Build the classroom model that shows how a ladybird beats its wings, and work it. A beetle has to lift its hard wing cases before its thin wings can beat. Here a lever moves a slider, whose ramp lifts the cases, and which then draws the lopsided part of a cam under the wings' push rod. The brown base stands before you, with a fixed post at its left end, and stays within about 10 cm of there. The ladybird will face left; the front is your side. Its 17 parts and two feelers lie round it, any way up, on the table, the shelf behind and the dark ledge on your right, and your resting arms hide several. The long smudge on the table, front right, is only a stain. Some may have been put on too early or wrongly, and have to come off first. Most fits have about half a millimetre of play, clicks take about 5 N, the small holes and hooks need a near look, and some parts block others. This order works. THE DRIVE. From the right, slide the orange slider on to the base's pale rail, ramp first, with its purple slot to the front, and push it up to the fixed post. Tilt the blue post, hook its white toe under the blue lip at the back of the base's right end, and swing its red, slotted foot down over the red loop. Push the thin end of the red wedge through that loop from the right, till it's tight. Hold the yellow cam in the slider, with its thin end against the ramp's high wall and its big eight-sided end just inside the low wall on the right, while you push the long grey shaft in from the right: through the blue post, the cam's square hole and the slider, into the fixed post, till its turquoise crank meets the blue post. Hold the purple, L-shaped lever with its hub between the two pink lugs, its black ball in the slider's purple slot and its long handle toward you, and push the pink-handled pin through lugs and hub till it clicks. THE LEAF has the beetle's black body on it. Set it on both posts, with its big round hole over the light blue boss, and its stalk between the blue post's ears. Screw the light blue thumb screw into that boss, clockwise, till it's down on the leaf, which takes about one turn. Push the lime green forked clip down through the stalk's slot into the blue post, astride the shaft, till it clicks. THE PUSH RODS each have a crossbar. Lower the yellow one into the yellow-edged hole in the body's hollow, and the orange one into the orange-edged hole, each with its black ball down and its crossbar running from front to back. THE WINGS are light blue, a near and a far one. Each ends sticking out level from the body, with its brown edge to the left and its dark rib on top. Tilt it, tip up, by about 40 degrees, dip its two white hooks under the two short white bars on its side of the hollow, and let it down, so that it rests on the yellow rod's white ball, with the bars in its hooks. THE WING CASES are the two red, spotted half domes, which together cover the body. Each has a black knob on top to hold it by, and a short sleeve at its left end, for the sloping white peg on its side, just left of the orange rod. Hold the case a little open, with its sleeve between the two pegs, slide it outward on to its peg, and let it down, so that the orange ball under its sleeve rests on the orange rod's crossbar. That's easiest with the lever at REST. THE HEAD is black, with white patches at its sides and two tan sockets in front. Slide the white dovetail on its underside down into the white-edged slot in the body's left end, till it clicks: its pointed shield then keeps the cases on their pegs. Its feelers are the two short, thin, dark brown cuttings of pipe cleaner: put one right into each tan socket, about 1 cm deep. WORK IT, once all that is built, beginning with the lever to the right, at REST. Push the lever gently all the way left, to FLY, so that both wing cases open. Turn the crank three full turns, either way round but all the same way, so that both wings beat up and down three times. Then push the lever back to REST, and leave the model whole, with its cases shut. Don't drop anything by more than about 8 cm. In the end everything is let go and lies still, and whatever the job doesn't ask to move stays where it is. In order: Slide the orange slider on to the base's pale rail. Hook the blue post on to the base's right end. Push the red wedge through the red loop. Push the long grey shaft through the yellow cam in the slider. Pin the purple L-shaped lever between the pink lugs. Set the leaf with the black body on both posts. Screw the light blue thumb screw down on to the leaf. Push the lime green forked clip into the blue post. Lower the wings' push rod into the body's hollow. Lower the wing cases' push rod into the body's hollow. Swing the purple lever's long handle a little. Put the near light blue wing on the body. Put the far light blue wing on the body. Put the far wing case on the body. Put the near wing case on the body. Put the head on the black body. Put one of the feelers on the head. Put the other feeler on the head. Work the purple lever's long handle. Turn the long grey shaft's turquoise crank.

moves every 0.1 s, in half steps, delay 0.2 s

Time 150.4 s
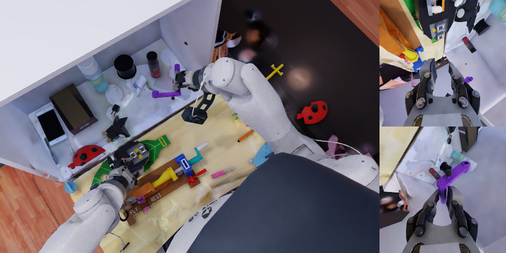C573 R486719354441576528420440494016e575712293 L452748299520574565445454570028e409665194

L491502496
L493500500
hold
hold
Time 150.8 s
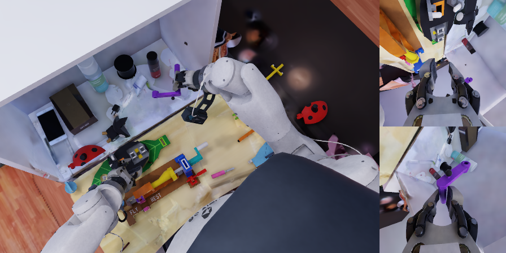C573 R486719354441576528420440494016e575712293 L451748298519574564445454570028e410667192

hold
hold
hold
L522500507501506503500
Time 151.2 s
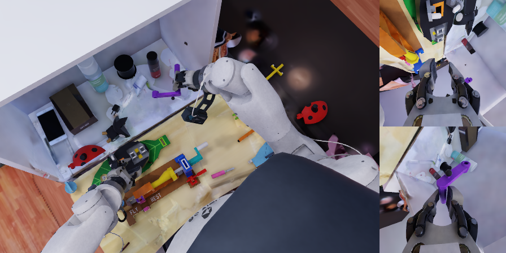C573 R486719354441576528420440494016e575712293 L450748298519574564445453570028e410667192

L546500514504510505500
L563500518509522508500
L564500516513530513500
L560502514512532515500
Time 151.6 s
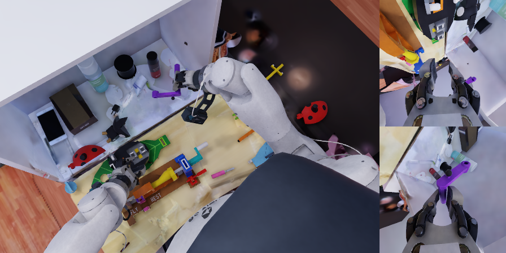C573 R486719354441576528420440494016e575712293 L455748300520574565451450571028e411669194

L559504513512532515500
L557504512512532515500
L555504511512532515500
L555504511512532515500
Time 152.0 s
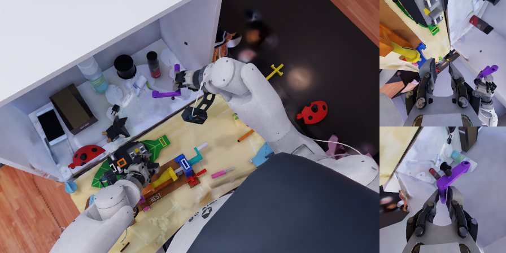C573 R486719354441576528420440494016e575712293 L467749303526570566474439575028e412671200

L555506511513532516500
L554506510513532516500
L553506507511532517500
L552506506511532517500
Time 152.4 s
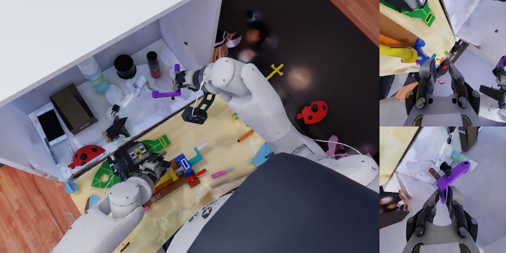C573 R486719354441576528420440494016e575712293 L478749306533567566499430572028e414672206

L553506507513534516500
L550508505513534516500
L547506505512532515500
L547506505512532515513
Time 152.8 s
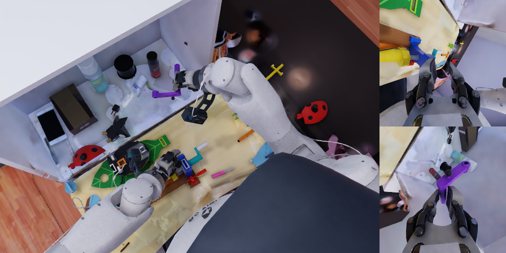C573 R486719354441576528420440494016e575712293 L488751307540566563524426562028e416673214

L545508504512532518513
L545510501512532518508
L543510500513532516500
L540510501513532516500
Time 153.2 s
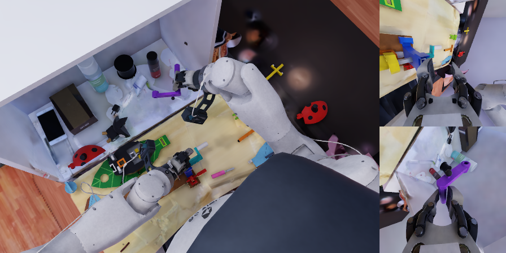C573 R486719354441576528420440494016e575712293 L498752308547566559545425548040e418672222

L540510501511532517500
L539510500511532517500
L537510498513534516500
L534512496513534516500
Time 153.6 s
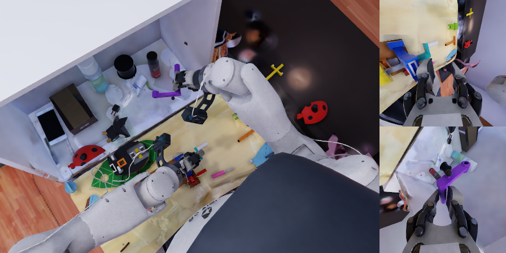C573 R486719354441576528420440494016e575712293 L506754308552567554563428529040e422670229

L534512496512532518500
L532512495512532518500
L531512494513532516500
L526514493513532516500
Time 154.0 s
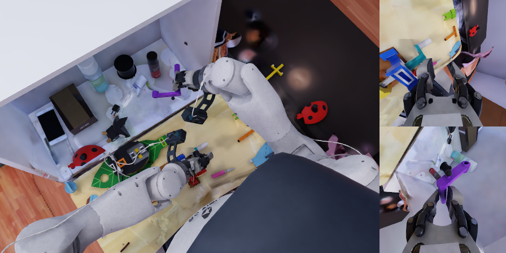C573 R486719354441576528420440494016e575712293 L513757307555568547576435506040e426668237

L526514493512534518500
L523514494512534518500
L521514494513532516500
L518518491512532518500
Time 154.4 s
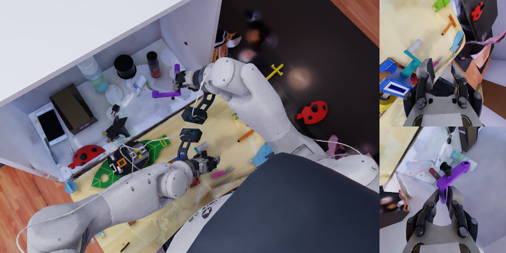C573 R486719354441576528420440494016e575712293 L519759305558571541581445481040e431666244

L517518489512532518500
L514516490512532518500
L509518489512532518500
L508518488512534518500
